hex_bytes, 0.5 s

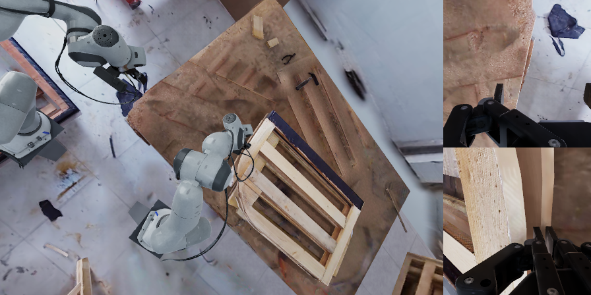R 776 1331 189, 63 71 -32, -54 70 47, 9. L 105 1108 440, 33 94 6, -78 24 58, 88. Camera 1405, 42 90 12, 90 -43 0

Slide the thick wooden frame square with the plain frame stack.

7FC7A38337F37FC7FCE78800800800800800800000
